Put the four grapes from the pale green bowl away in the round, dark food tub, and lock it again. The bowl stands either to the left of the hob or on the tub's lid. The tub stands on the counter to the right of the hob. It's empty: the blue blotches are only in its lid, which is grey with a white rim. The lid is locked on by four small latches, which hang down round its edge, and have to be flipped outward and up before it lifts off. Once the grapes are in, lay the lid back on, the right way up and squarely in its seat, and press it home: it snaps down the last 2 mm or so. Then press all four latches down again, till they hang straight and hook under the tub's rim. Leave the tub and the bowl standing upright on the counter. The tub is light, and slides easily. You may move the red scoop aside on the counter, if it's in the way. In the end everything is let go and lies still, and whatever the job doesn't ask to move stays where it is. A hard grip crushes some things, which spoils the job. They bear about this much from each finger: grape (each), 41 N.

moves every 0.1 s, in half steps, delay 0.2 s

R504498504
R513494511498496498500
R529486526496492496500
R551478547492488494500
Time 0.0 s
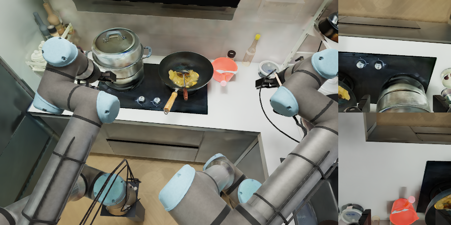C557 R608659383501587549400498505088 L437658388502588547400501502088

R572472570489482491500
R593470595487478489500
R612474620483472487500
R630484645481468485500
R643502669479464485500
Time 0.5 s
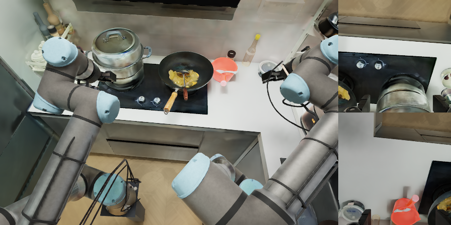C557 R616656391500589545400501498088 L437658388502588547400501502088

R652524692477460483500
R657550712477458483500
R621548668481466487500
R618572680481464485500
R614598690481462485500
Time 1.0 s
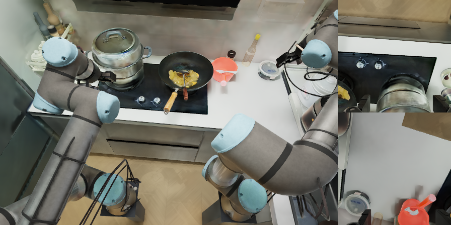C557 R637657416500594535403508479088 L437658388502588547400501502088

R617630712479458483500
R591612669483466487500
R587636678481464487500
R578660680481464487500
R560632641485472491500
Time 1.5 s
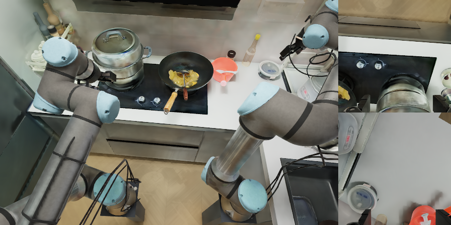C557 R655671444501597525410512459088 L437658388502588547400501502088

R554656649483468489500
R548672648483468489500
R542694652481464489500
R534704646481464489500
R525702633483466489500
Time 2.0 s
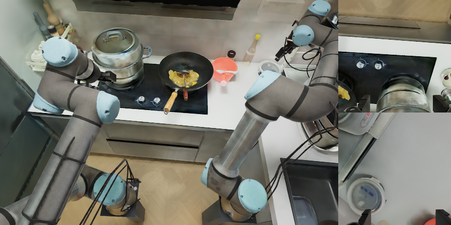C557 R664693467503598517418513443088 L437658388502588547400501502088

R516684611485470491500
R509654588488476493500
R503614562490482495500
R502574538494488496500
R501544522496494498500
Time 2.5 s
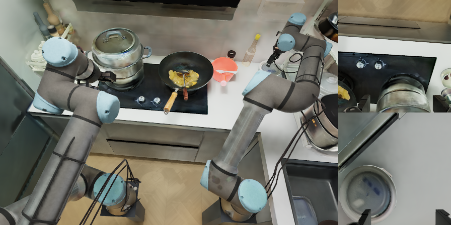C557 R668721486506599509430511430088 L437658388502588547400501502088

R501524510
R500512504
R500508502
R498504502
hold
